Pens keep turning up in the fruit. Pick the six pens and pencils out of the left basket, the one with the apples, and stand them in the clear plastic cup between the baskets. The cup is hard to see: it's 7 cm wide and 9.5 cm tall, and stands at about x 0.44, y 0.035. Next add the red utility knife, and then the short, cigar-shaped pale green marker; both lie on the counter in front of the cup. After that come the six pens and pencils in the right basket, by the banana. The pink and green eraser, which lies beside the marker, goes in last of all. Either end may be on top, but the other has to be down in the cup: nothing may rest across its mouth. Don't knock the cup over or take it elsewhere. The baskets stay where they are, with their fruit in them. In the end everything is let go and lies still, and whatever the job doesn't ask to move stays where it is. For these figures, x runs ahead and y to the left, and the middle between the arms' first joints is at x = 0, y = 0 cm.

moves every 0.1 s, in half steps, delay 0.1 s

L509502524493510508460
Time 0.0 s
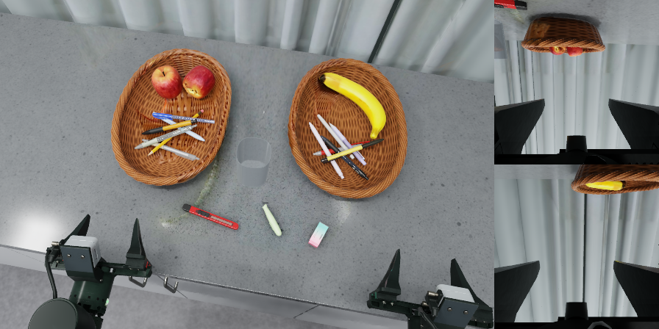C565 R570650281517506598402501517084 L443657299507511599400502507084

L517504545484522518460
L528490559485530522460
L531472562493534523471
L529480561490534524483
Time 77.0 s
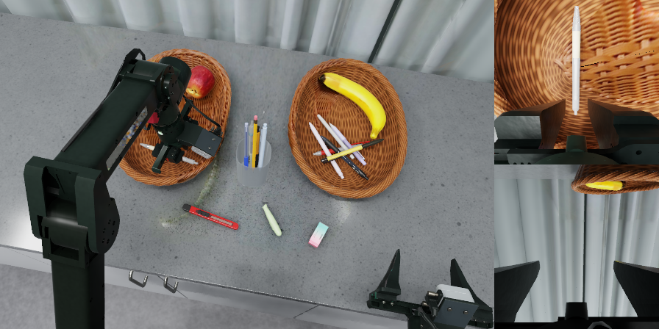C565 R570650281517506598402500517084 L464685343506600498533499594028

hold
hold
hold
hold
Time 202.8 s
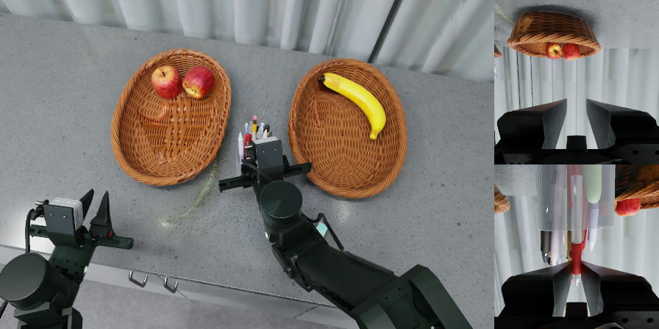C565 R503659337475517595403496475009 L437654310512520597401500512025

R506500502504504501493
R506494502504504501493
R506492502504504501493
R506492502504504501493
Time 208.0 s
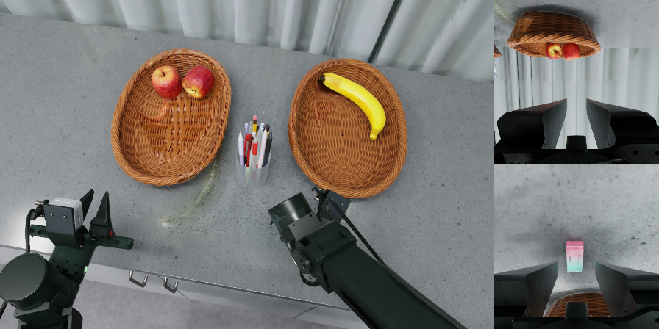C565 R535686298521591536414501551041 L437654310512520597401500512025

hold
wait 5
R500506500
R500512500
R500516500
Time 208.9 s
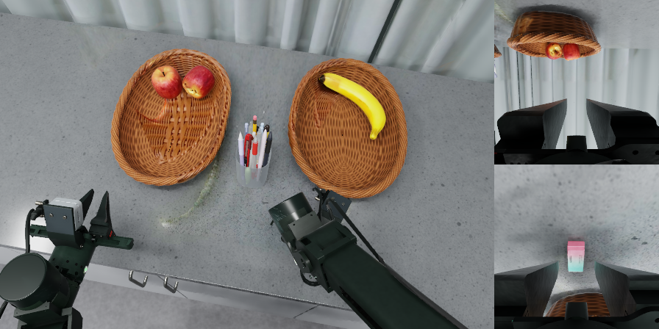C565 R535686298522591535414501551041 L437654310512520597401500512025

R500516500
R499516502
R499516502
R499516502
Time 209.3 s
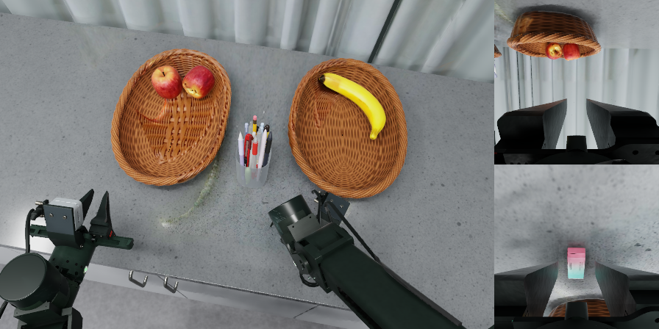C565 R535689298522591535414501551041 L437654310512520597401500512025

R500516500
R500516500
R500510500
R499506502
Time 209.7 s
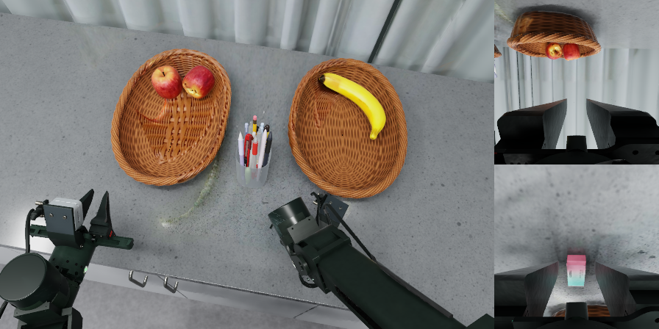C565 R535692298522591535414501551041 L437654310512520597401500512025

hold
hold
R500500500
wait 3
R500500500500500500460
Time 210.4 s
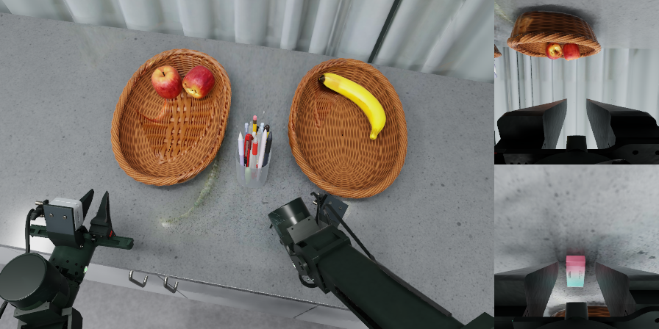C565 R535692298522591535414501551041 L437654310512520597401500512025

R500500500500500500460
R501500498500500500474
R501500498500500500481
R501500498500500500481
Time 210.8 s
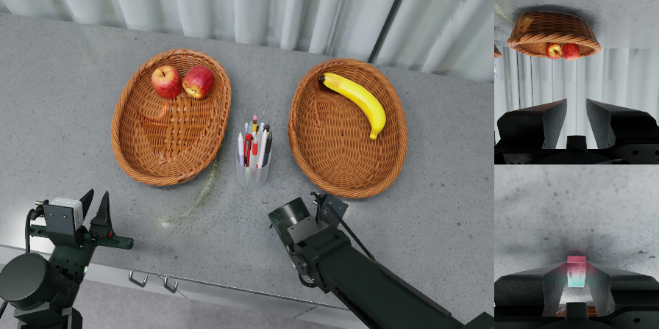C565 R535692298522591535414501551021 L437654310512520597401500512025

R501500498500500500481
R501472498
R501444498499502502490
R499424502499510510490
R500422500497516518490
R502424494495520522490
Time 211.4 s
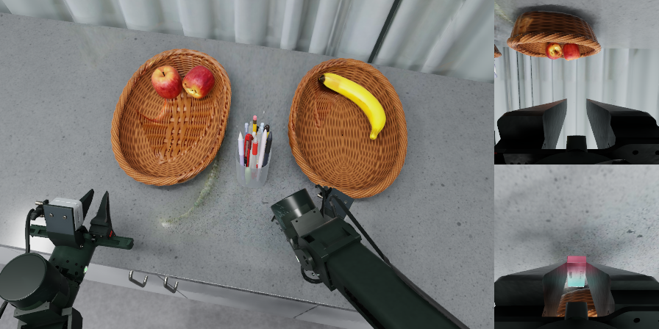C565 R535682298519592534416497554021 L437654310512520597401500512025

R500424494495520523490
R499454496498512514490
R501482496498504506490
hold
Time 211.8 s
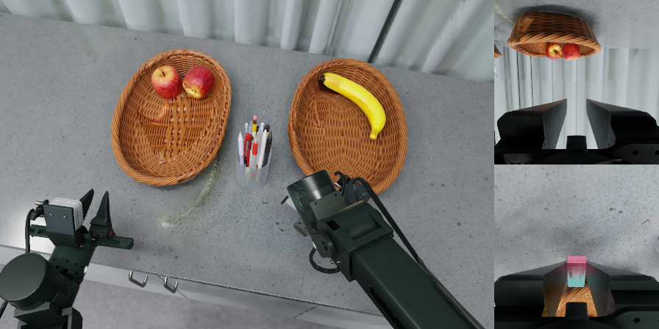C565 R535671298511594531422489562021 L437654310512520597401500512025

hold
hold
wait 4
R493490510499512510490
R484484518497522522490
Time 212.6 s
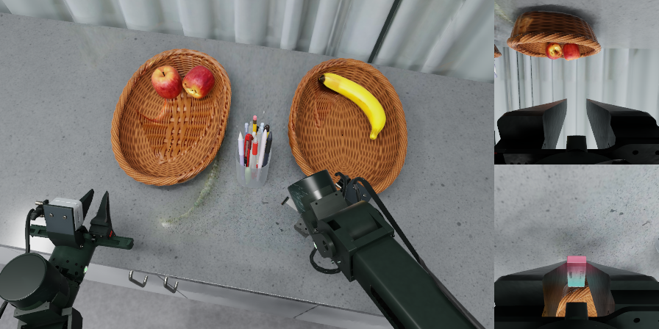C565 R534670298510595530424488563021 L437654310512520597401500512025

R477482520495528530490
R476484516494530532490
R476484516494530532490
R476484517494530534490
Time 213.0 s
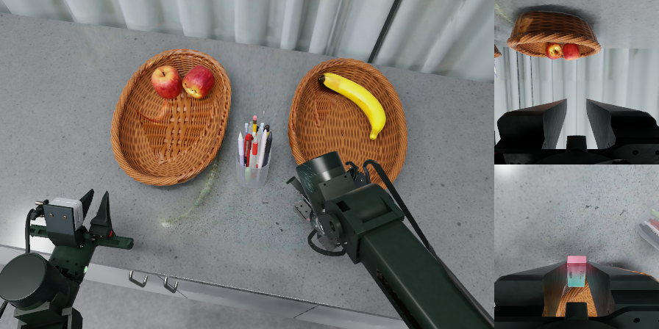C565 R531666302499596528438477575021 L437654310512520597401500512025

R476484517492530533490
R476484517492530531490
R475484519492528531490
R475484519494528532490
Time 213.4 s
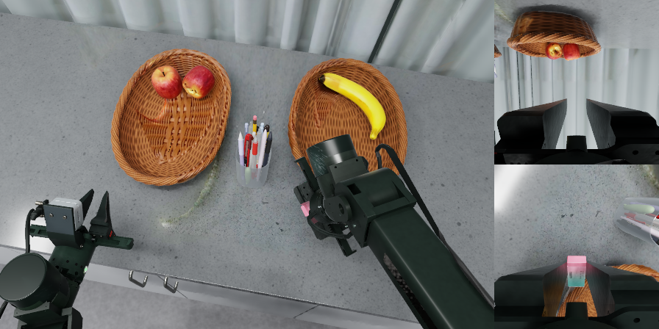C565 R527662307483595527461469587021 L437654310512520597401500512025

R475482519494530534490
R474480521494530534490
R474480523494530534490
R474482523494530532490
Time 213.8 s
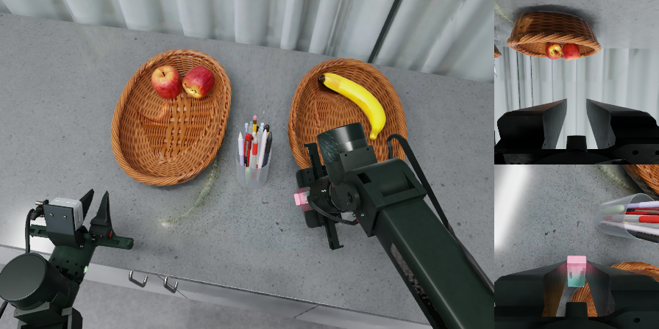C565 R524658310470591528484466593021 L437654310512520597401500512025

R474482523494530532490
R474480523496530534490
R473480525496530534490
R473480525496528534490
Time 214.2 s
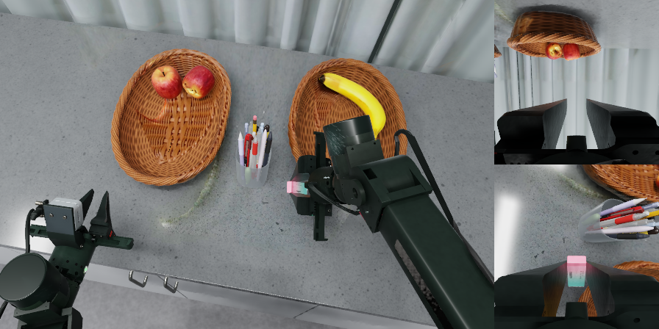C565 R520655314460586532506468594021 L437654310512520597401500512025

R473480525496528534490
R476480524494530534490
R475480526494530534490
R475480528496530534490
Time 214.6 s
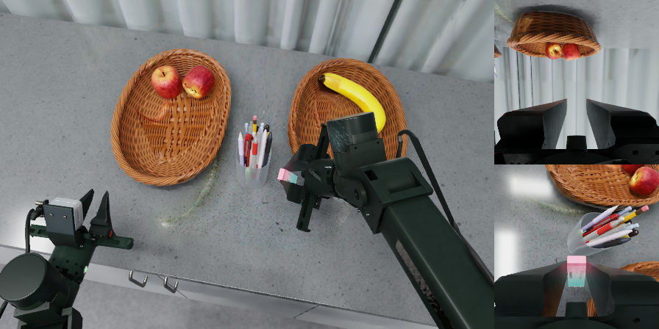C565 R516652318451578538529474592020 L437654310512520597401500512025

R475484528496528534490
R472484529496528534490
R470486528495528536490
R472488529495528536490
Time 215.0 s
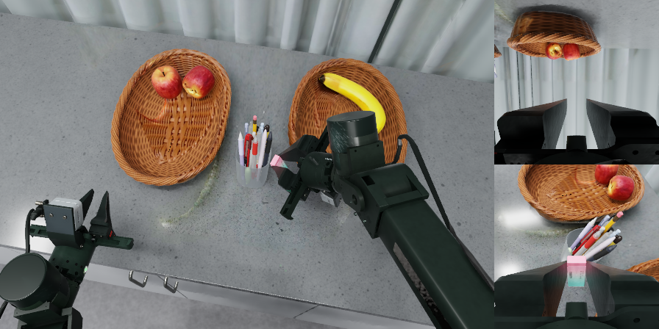C565 R513650323445569546550483585020 L437654310512520597401500512025

R471490533495528536490
R470492535496526534490
R468518542497516522490
R467540546499508510490
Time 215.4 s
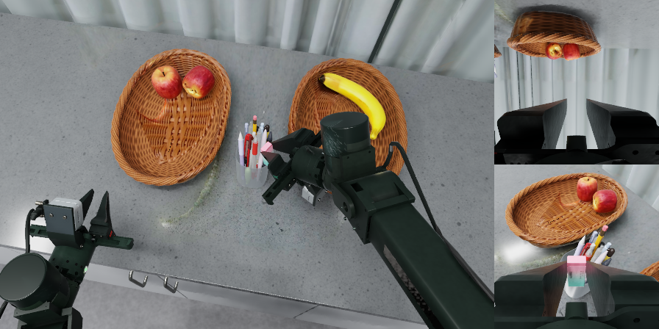C565 R509649329441559555566497575020 L437654310512520597401500512025

R475538532
R487536515
R494536506
R496544501
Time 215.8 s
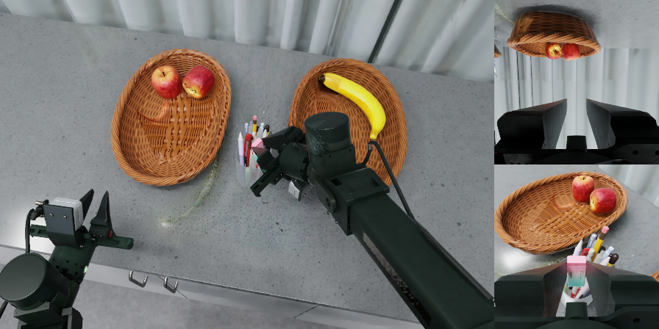C565 R506656334441558556568498573020 L437654310512520597401500512025

R496528501
R497520501
R497522501
R498528499
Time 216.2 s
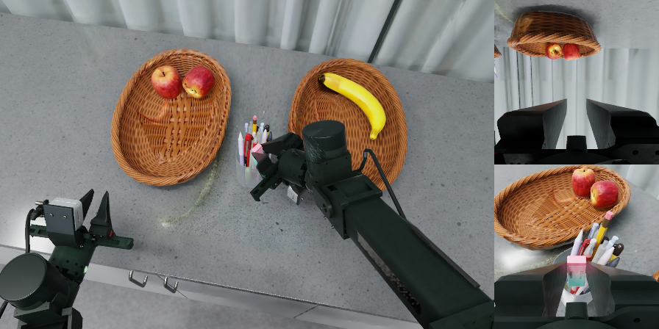C565 R506661334441558556568498573020 L437654310512520597401500512025

R498522499
R498518499
R498520499
R498520499
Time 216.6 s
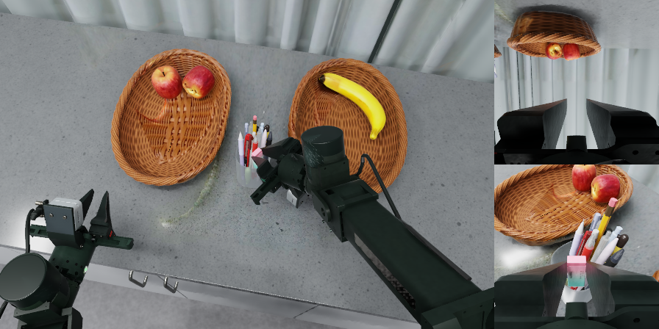C565 R506665334441558556568498573020 L437654310512520597401500512025

R498518499
R497510501
R497506501
R498504499
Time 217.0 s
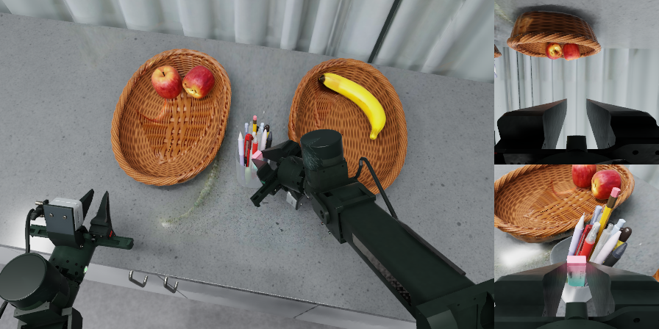C565 R506667334441558556568498573020 L437654310512520597401500512025

R498504499
R498504499
R496504499
R496504499
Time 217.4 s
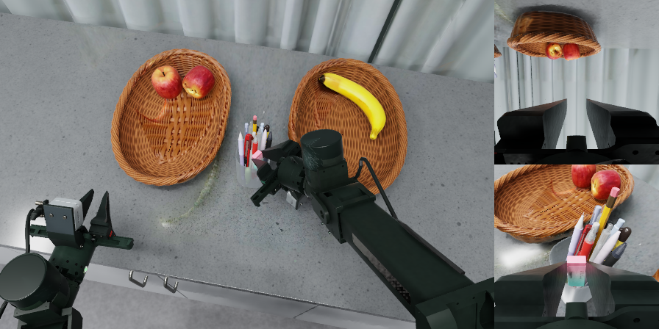C565 R506667334441558556568498573020 L437654310512520597401500512025

R498502499
hold
hold
hold
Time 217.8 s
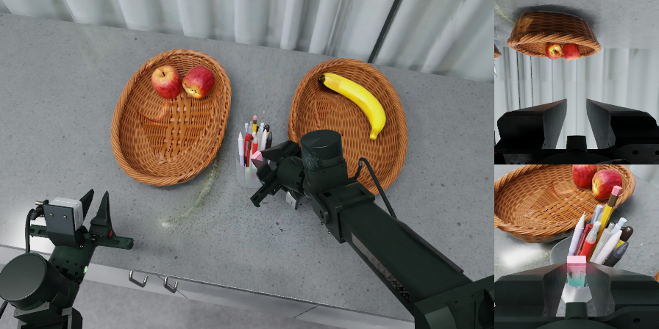C565 R506668334440558556568499574020 L437654310512520597401500512025

hold
R498500499500500500514
R500500500500500500509
R500500500500500500507
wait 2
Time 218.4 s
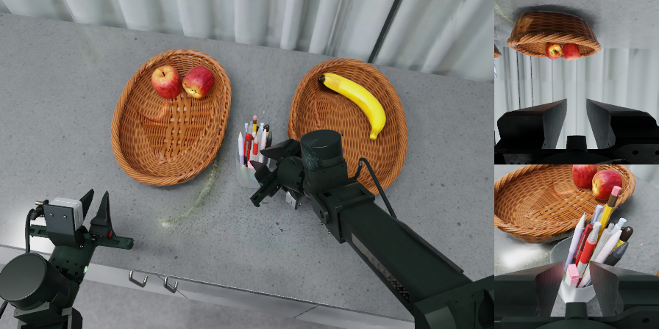C565 R505667334440558556568499574029 L437654310512520597401500512025

hold
R524470478
R547438458
R562436455504496489500
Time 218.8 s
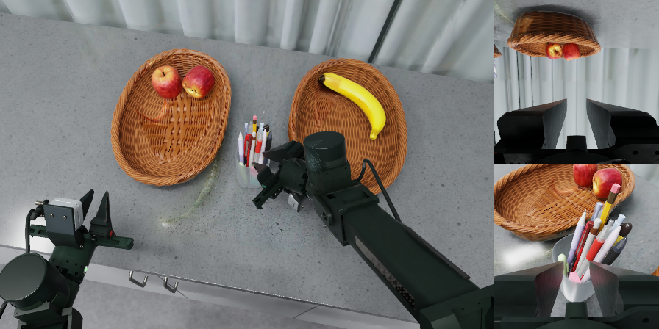C565 R508665331440558556568499573029 L437654310512520597401500512025

R563458459506490481500
R561482460505488477500
R564484462508490475500
R566484462508490475500
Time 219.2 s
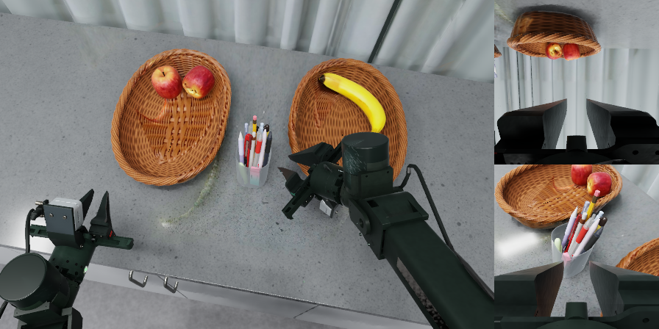C565 R520656325444561556564490576029 L437654310512520597401500512025

R568486465508490475500
R568488465508488475500
R568488463508488475500
R568488465510488476500
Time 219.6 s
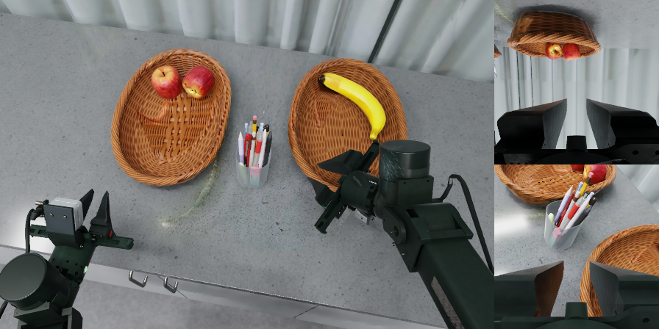C565 R533653319450566556558478578029 L437654310512520597401500512025

R568488463508488475500
R568486465508488475500
R563486465508488475500
R541488477507490483500
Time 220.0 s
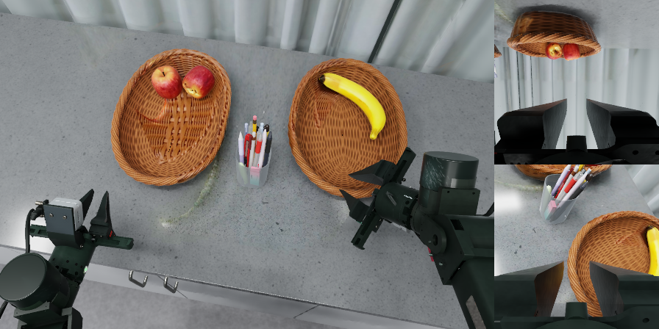C565 R545650312456570557550467580029 L437654310512520597401500512025

R531490480507492485500
R531490482506492487500
R533490483506494487500
R528492486504494489500
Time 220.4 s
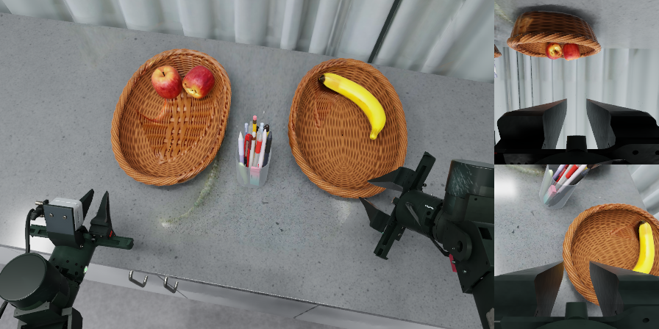C565 R552649309459571557544460581029 L437654310512520597401500512025

R520490490503494490500
R518492491504496493500
R516492490504496493500
R516492490504498493500
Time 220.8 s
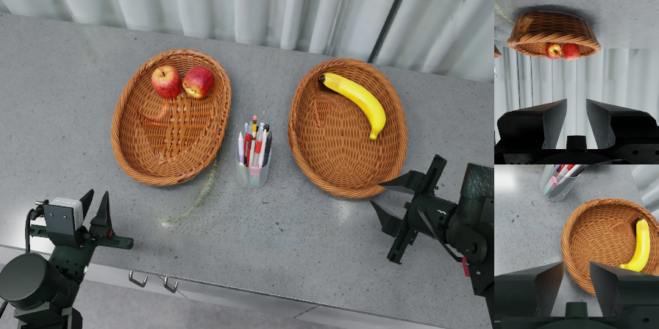C565 R556648307461572557540458581029 L437654310512520597401500512025

R516494490502496492500
R515492492502496492500
R510494495502498494500
R505496497
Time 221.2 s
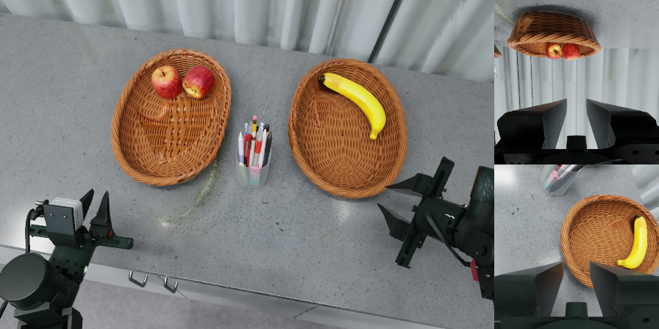C565 R558647306462573557538456581029 L437654310512520597401500512025

R503496499
R503496499
R503496499
R503496499
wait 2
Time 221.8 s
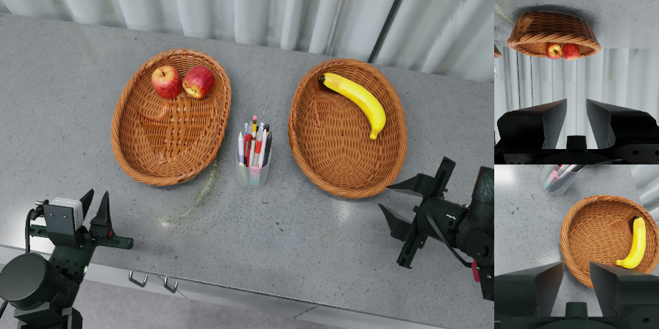C565 R558647306463573558537455581029 L437654310512520597401500512025

hold
hold
hold
hold
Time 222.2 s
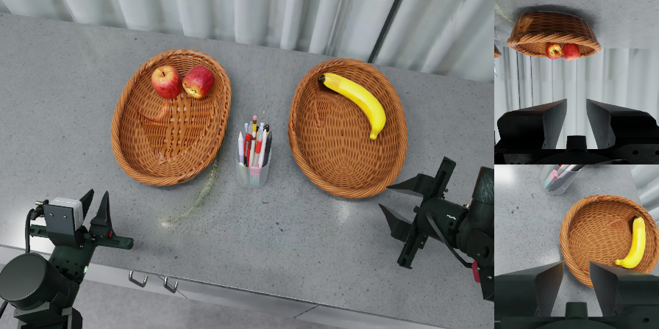C565 R558647306463573558537455581029 L437654310512520597401500512025

hold
hold
hold
hold
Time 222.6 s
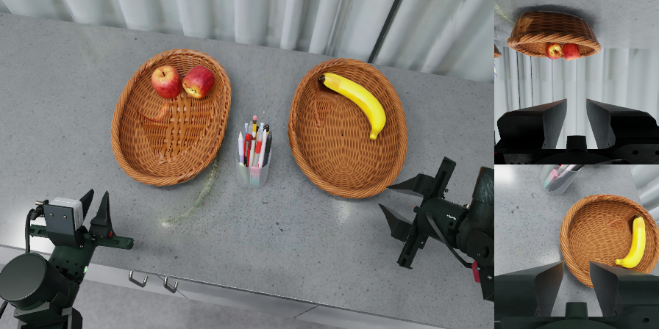C565 R558647306463573558537455581029 L437654310512520597401500512025

hold
hold
hold
hold
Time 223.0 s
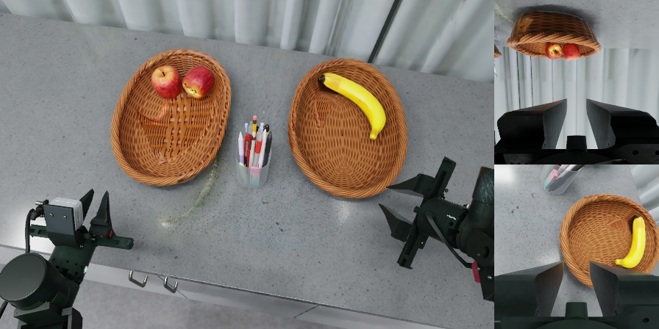C565 R558647306463573558537455581029 L437654310512520597401500512025

done
